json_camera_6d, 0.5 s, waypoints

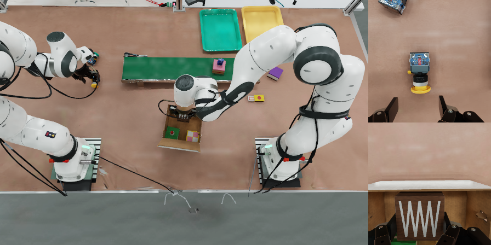R -2 -33 1123, -1 32 95, 99 14 -4, 67. L -520 -228 1181, -1 33 94, 100 0 1, 64. Camera 1124, 1 -33 -95
{"right": {"position": [-0.002, -0.033, 1.123], "rotation": [0.143, -0.937, 0.318, 0.990, 0.138, -0.035], "gripper": 0.067}, "left": {"position": [-0.520, -0.228, 1.181], "rotation": [0.002, -0.945, 0.328, 1.000, 0.004, 0.008], "gripper": 0.064}}

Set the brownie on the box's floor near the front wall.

{"right": {"position": [-0.003, -0.020, 1.162], "rotation": [0.141, -0.935, 0.324, 0.990, 0.137, -0.036], "gripper": 0.052}, "left": {"position": [-0.520, -0.217, 1.215], "rotation": [0.009, -0.945, 0.328, 1.000, 0.013, 0.011], "gripper": 0.065}}
